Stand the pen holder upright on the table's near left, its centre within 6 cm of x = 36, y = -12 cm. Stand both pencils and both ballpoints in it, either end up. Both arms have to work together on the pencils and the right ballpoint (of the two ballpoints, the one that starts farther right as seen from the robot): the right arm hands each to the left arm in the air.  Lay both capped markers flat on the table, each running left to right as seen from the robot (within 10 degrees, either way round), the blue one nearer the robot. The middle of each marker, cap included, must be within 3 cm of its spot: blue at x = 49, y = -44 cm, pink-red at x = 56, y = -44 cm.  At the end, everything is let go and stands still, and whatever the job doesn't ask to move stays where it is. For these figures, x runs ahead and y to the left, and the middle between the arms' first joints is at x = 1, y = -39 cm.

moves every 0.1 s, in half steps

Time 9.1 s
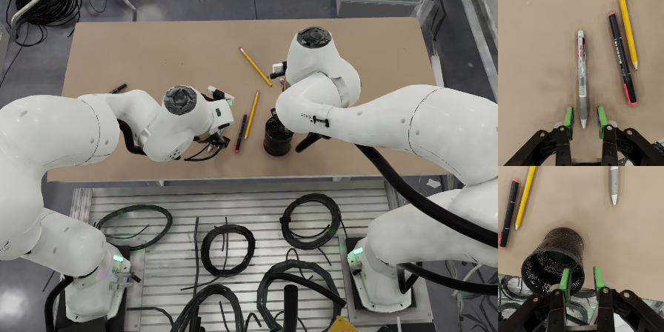C566 R535740389500600499596501530029e597627298 L479759386512597522589499455031e407627305

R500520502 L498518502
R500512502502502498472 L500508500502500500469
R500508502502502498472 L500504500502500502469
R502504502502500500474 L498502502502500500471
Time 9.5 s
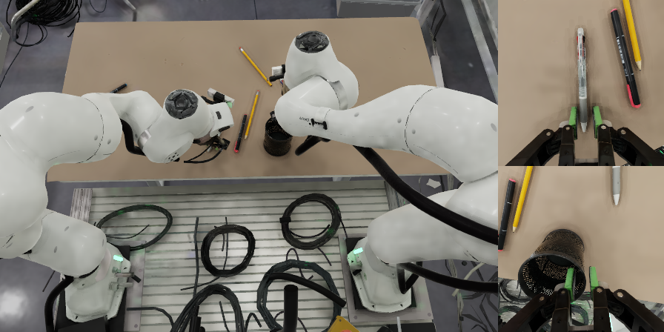C566 R535742389500600500596500529013e597627299 L479761386512597523589500455015e407627307

R502502502502500500483 L498500502500500500481
R502502502500500500491 L498500502500500500489
R502500500500500500494 L498500502500500500490
R496478500500500500494 L498476500500500500490
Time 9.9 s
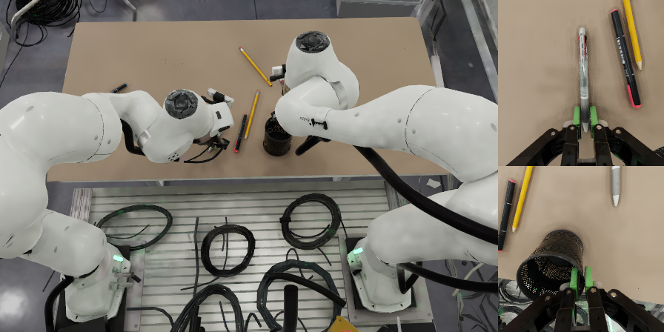C566 R535742389500600500596500529006e597627299 L479761386512597523589500455010e407627307

R492454501500500500494 L498452500
R474452502 L496430498492498501490
R462470499 L492426495484494503490
R456488501 L492430499480494503490
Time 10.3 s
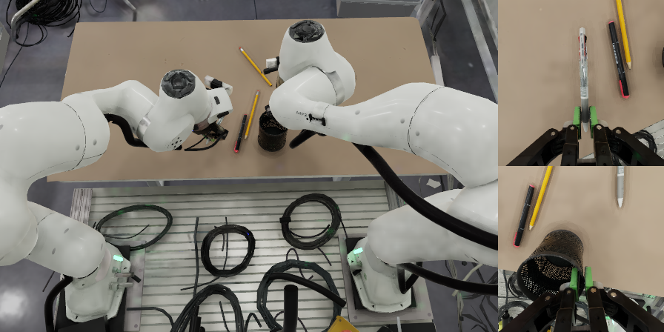C566 R529734390499600500596501529006e596627298 L478747386510598517591498458010e403627298

R454490505 L480432499482494503490
R452488505 L470436494480492503490
R454494503 L466444494482492503490
R446496504 L464452495480492503490
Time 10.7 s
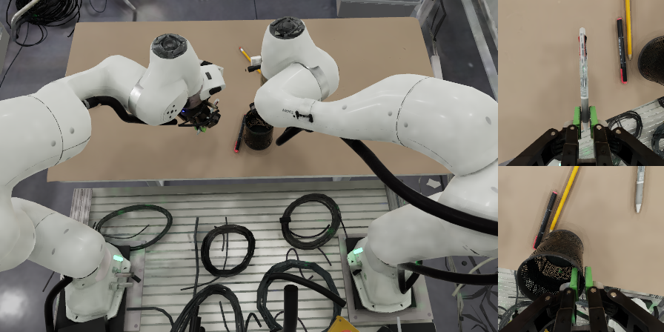C566 R520732390499600500596501529006e593627304 L472735385507600504593495464010e399627294

R437496506 L456458495476492502490
R427500505 L444460498472490502490
R429502507 L442460498472490502490
R433500507 L442470494472490502490
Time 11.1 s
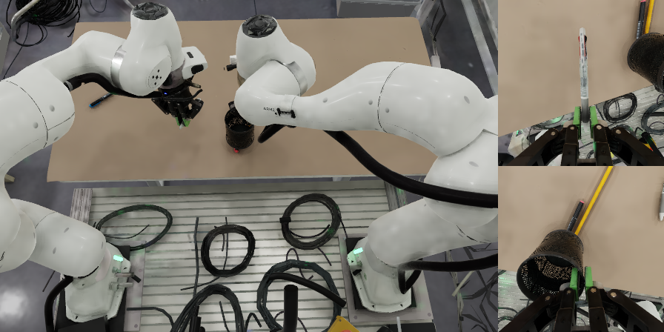C566 R506733391499600500596501529006e589627313 L460727384506599485596490473010e398627295

R429498505 L442474496472490502490
R429498505 L440476498474490504490
R429500507 L442474498474490504490
R429500507 L440474498474492502490
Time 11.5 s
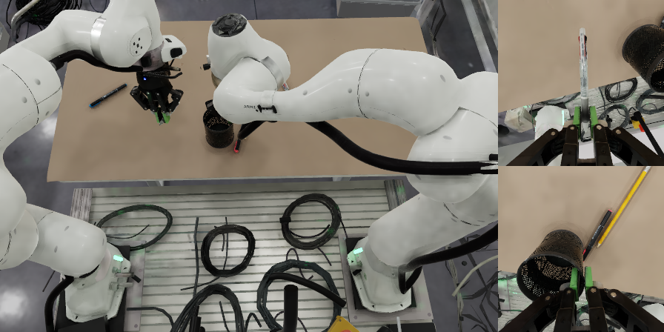C566 R491733392499600500596501529006e583630323 L447723384505594467598489483010e398627300

R431500507 L438474500474490502490
R431498505 L438476500474490504490
R429500505 L440476498472490504490
R429500505 L440474498472490502490
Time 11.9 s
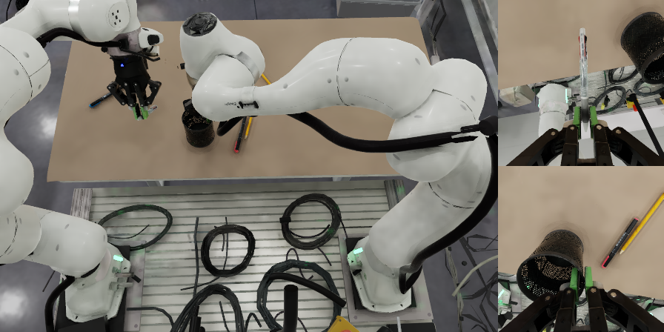C566 R477733392499600500596501529006e576634333 L434718383506586449599489493010e398627307

R429500507 L436474499474490502490
R429498507 L438472500474492502490
R429498507 L440474500474492504490
R429500507 L440476502474490504490
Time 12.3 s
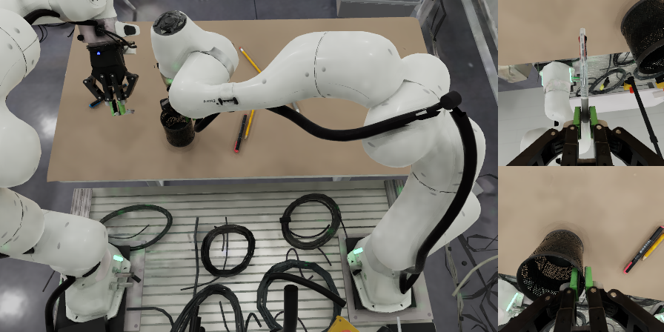C566 R462733393499600499596501529006e568640341 L421713383509575434600491503010e397628316

R431500507 L438474500474490502490
R429500507 L438472498474490502490
R431498507 L438474500474490502490
R457498507 L466484502484494501490
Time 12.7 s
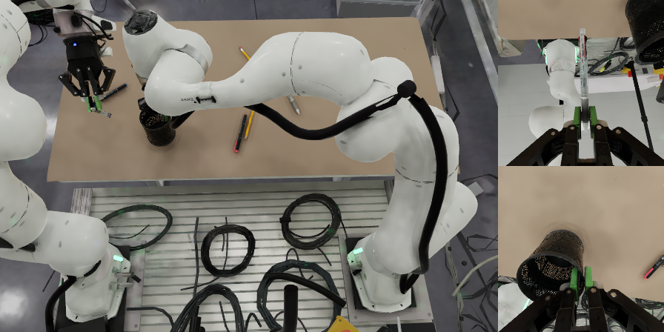C566 R449734393499600499596501529006e559649347 L409709382513562422599494512010e396630326

R466500506 L472486502486496501490
R466500506 L472484498486496503490
R456502503 L462484499484494503490
R470504504 L474490504490496499490
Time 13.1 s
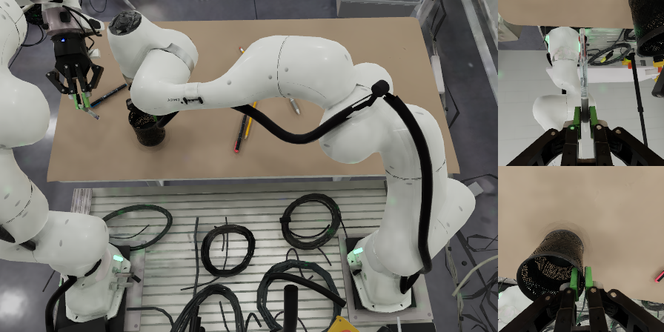C566 R442735394500600499596501529006e553654348 L402706382516554417599497517010e395632331

R481502507 L482490499492498499490
R486502505 L484490499492498501490
R482508503 L482492501492496501490
R484508503 L486492501492498501490
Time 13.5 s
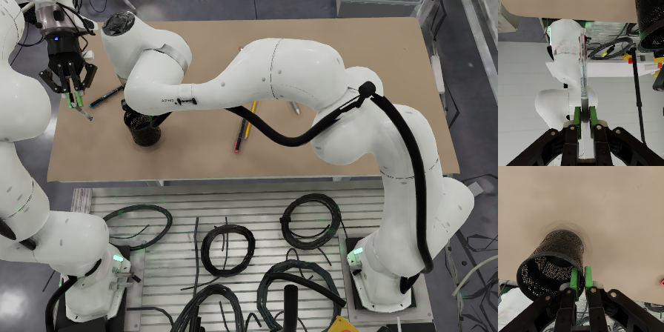C566 R439735394500600499596501529006e550657349 L399705382517550415598498519010e395633334

R488504503 L488492499494498502490
R488502503 L486492501494498500490
R486504503 L484492501494496500490
R490504503 L490494501
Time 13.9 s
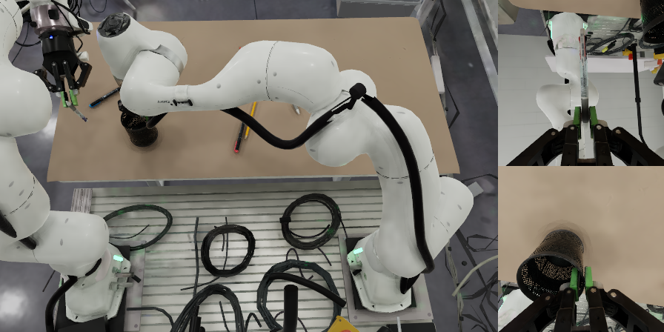C566 R436737394500600499596500529006e548660349 L396704382519546413598500521010e394634336

R496502502
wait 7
R500510500
R498522498
R496528498
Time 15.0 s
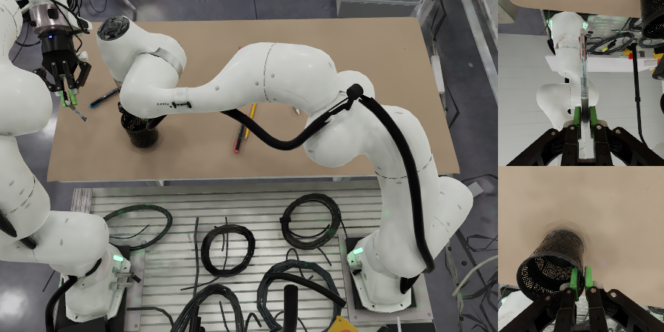C566 R436738394500600500596500529006e547661349 L396703382519545413598500521010e394634336

R496526500
R498512500
R500506500
R500504500500500500520
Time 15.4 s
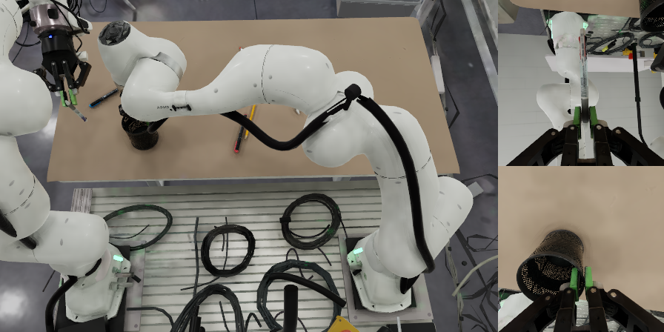C566 R436741394500600500596500529007e547662350 L396703382519545413598500521010e394634336

R500504500500500500520
R500504500500500500519
R498504500500500500511
R500480500 L508500499
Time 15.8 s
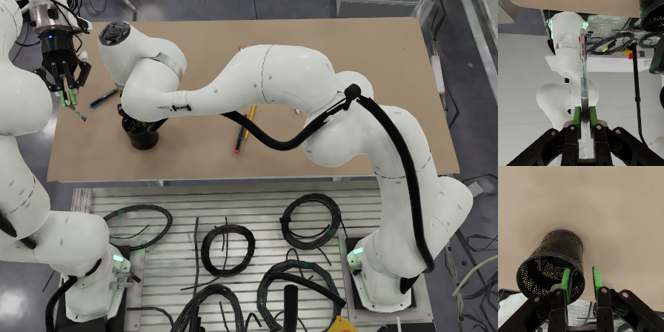C566 R436742394500600500596500529026e546662350 L396703382519545413598500521010e394634336

R500454500 L518500499
R524438506500500500505 L530500502
R543444509498498500505 L534502502
R561474516 L534502502
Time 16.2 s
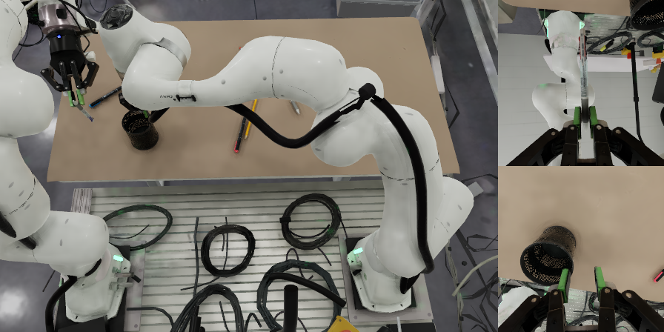C566 R441731396501600500596499529032e551656348 L402703382518545413598500520010e395634336

R565492517 L536502503
R565508515 L536500503
R563510515 L536500503
R563512515500498502500 L534502502
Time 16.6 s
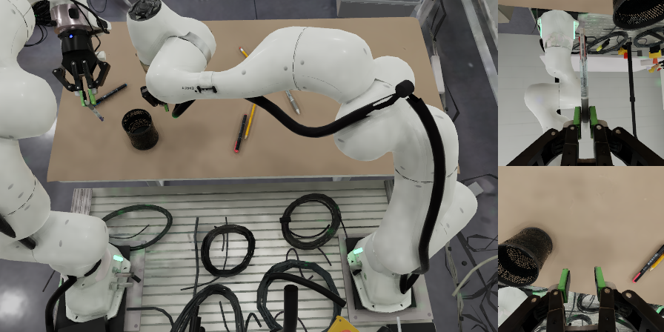C566 R454731401501600500596499529032e560647347 L409703382518545413598500520010e396634336

R563516515 L536502503
R565516515500498500500 L536502503
R563516515 L536500503
R561514514498498502500 L534502502
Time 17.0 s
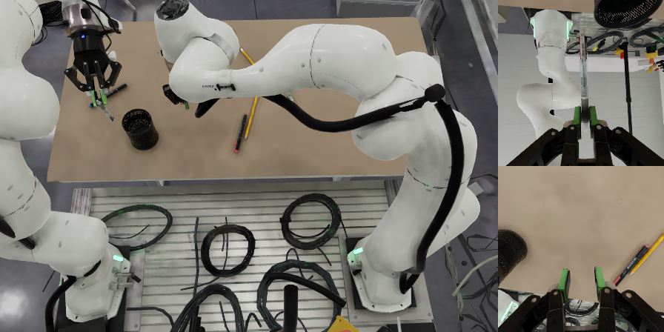C566 R467734404501600500595499530032e568642344 L415703382518545413598500520010e398634336

R563516515 L536502503
R565514517500498502500 L536502503
R563516515 L536502503
R561516514 L536502505
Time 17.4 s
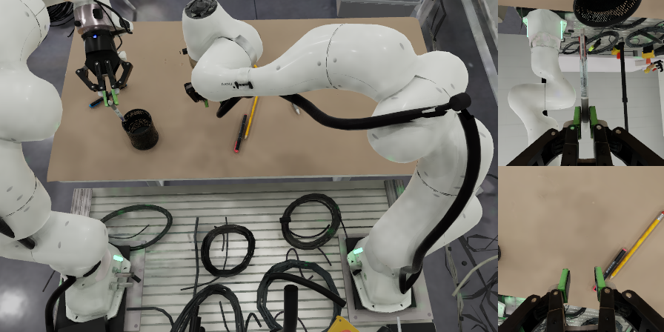C566 R479737408500600500595499531032e574638341 L421703382518546413598500520010e399634336

R563516517498498500500 L536502505
R563514517 L532500504
R563514515500498502500 L530500504
R563514515 L518500505
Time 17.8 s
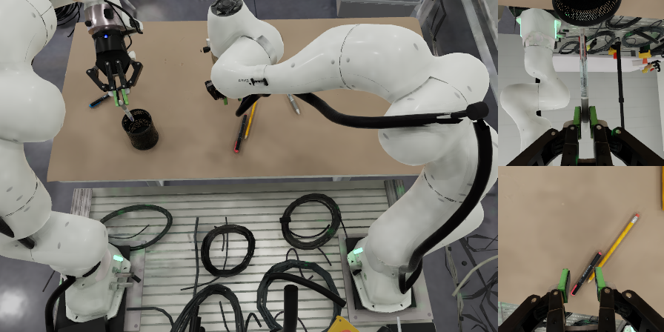C566 R492740412501600500595499532032e578635338 L428703382518546413598500520010e400634336

R563516515500498502500 L508502505
R561516516 L500500504
R561516518
R563514517500498500500
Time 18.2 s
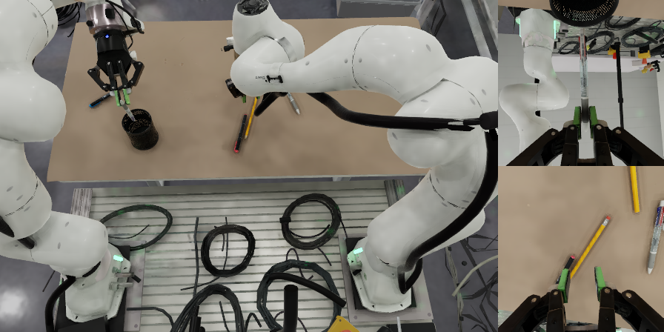C566 R506743416500600500595500532032e582633335 L428703383518546413598500520010e400634337

R563514515
R561514514500498502500
R563516517
R563516517500498502500
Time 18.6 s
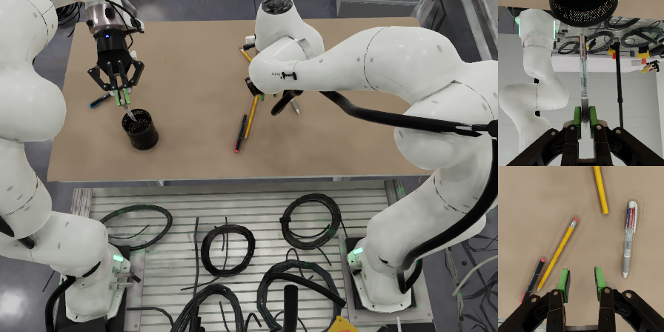C566 R519746419500600500594500533032e586631333 L429703383518546413598500521010e400634337

R561514516
R533508508
R530506506
R530508506500498500500
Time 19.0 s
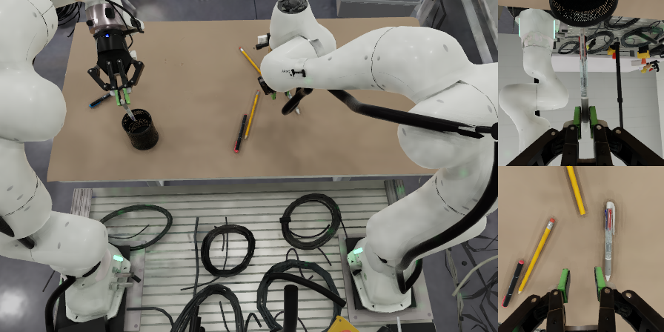C566 R529748422500600500594500534032e587631332 L429703383519545413598500521010e400634337

R539510511
R524506508
R514504503
R516504501
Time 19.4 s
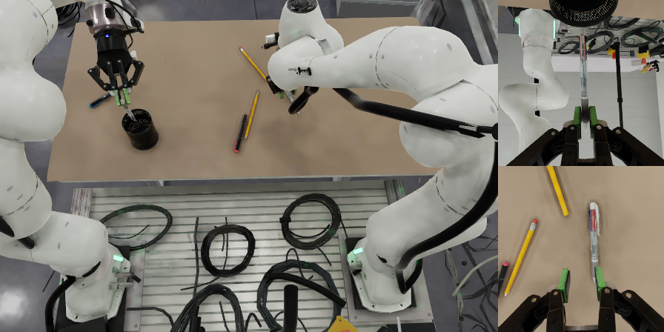C566 R534750424501600500594499534032e588631332 L429703383519545413598500521010e400634337

R520504503
R516504503
R512502503500498502500
R514504503
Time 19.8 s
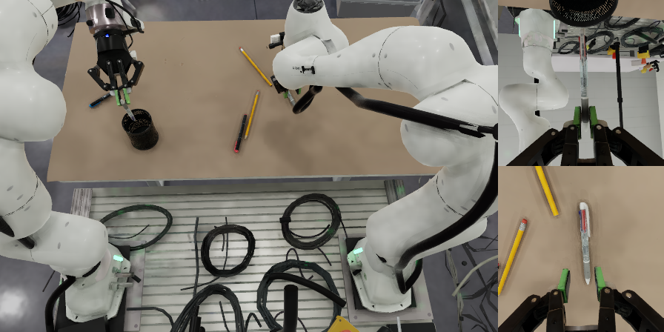C566 R537750425500600500594500535032e589630332 L429703383519545413598500521010e400634337

R514504503
R508502501
hold
hold
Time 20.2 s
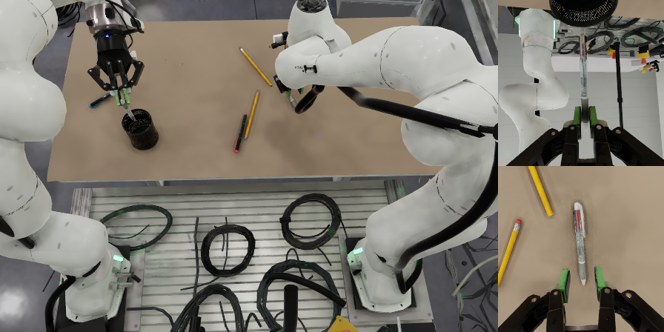C566 R539751426500600500594500535032e589630332 L429703383519545413598500521010e400634337

hold
hold
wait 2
L500522500
L500542500
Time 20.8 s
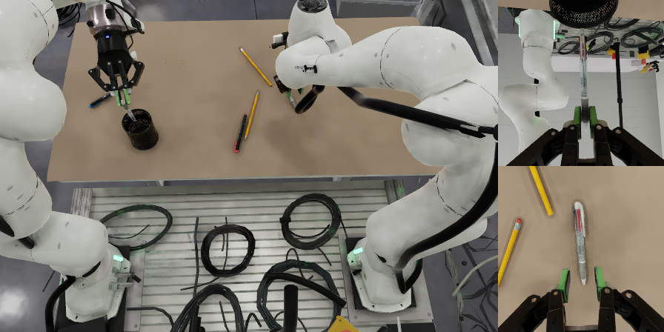C566 R539751425500600500594500535032e589630332 L429705383519545413598500521010e400634337

L500560500
L498562498
L498560500
L498560498
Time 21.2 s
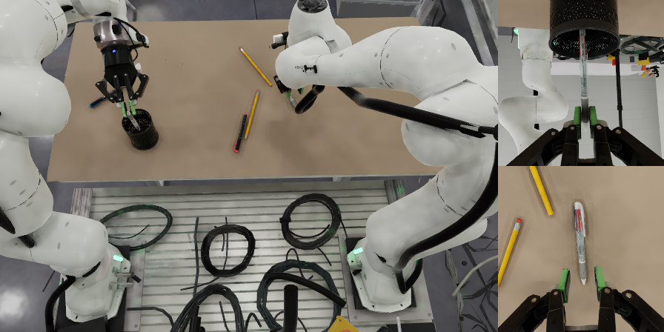C566 R539751425500600500594500535032e589630332 L429718383519545413598500521010e401636340

R502520498 L498558500
R502542498 L498554500
R500550500 L498544500
R500542506 L498538498
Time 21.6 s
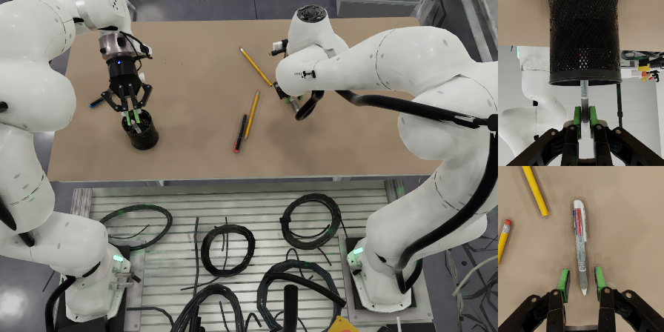C566 R539757425499600500594501535032e589631335 L429727383519545413598500521010e402638343

R500524504 L498526498
R502518502 L498520498
R500512502500500498469 L498510500500502500514
R500506502500500498469 L498506500500502500514
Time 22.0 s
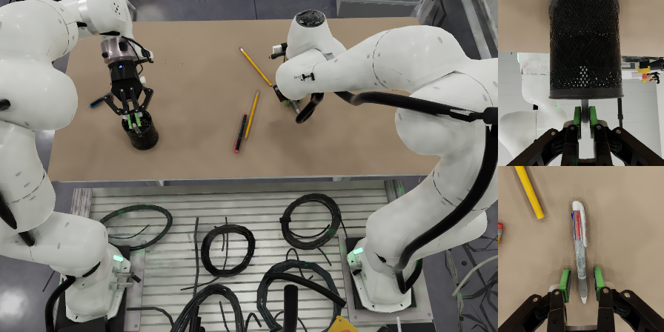C566 R539761425500600500594500535025e588632337 L429731383519545413598500521014e402638345

R500502504500500498471 L498504500500502500514
R500500502500500500480 L498502500500502500507
R500502502500500500489
R500502500500500500491
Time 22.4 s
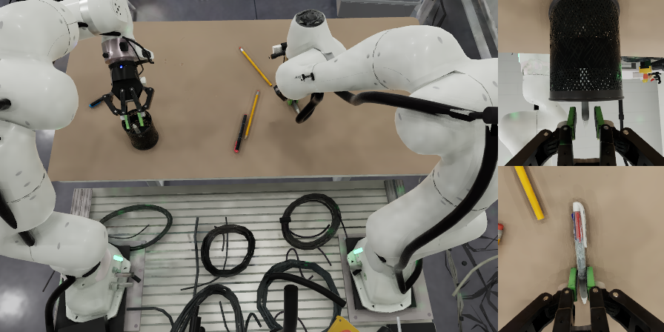C566 R539761425500600500594500535010e588632337 L429731383518545412598500520024e402639345

R500480500500500500491 L497478508
R498458500500500500491 L497454518
R484440495506490506491 L506442527513500491508
R471440490511480513491 L518448529525500482508
